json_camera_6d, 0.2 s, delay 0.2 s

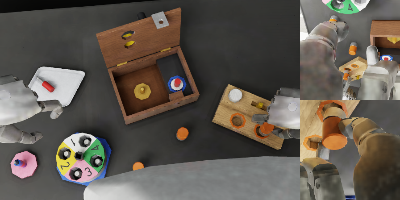R 291 65 844, 0 27 96, 78 61 -17, 24, tips -46 -82 195, -45 -113 195, -22 -77 97, -3 -81 92, 17 -86 82. L -215 50 702, 14 36 92, 56 -80 22, 35, tips -45 80 196, -43 123 196, -17 81 98, 1 83 91, 21 85 83. Camera 899, 0 -27 -96
{"right": {"position": [0.291, 0.065, 0.844], "rotation": [0.629, -0.749, 0.208, 0.778, 0.606, -0.169], "gripper": 0.024, "thumb": [-0.046, -0.082, 0.195], "index": [-0.045, -0.113, 0.195], "middle": [-0.022, -0.077, 0.097], "ring": [-0.003, -0.081, 0.092], "little": [0.017, -0.086, 0.082]}, "left": {"position": [-0.215, 0.050, 0.702], "rotation": [-0.818, -0.482, 0.314, 0.557, -0.800, 0.222], "gripper": 0.035, "thumb": [-0.045, 0.080, 0.196], "index": [-0.043, 0.123, 0.196], "middle": [-0.017, 0.081, 0.098], "ring": [0.001, 0.083, 0.091], "little": [0.021, 0.085, 0.083]}}

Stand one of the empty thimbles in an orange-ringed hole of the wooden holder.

{"right": {"position": [0.288, 0.067, 0.850], "rotation": [0.629, -0.750, 0.205, 0.773, 0.632, -0.063], "gripper": 0.000, "thumb": [-0.046, -0.082, 0.195], "index": [-0.045, -0.113, 0.195], "middle": [-0.022, -0.077, 0.097], "ring": [-0.003, -0.081, 0.091], "little": [0.017, -0.086, 0.082]}, "left": {"position": [-0.215, 0.050, 0.702], "rotation": [-0.818, -0.482, 0.312, 0.557, -0.801, 0.222], "gripper": 0.038, "thumb": [-0.045, 0.080, 0.195], "index": [-0.043, 0.122, 0.195], "middle": [-0.018, 0.081, 0.098], "ring": [0.001, 0.083, 0.091], "little": [0.021, 0.085, 0.083]}}
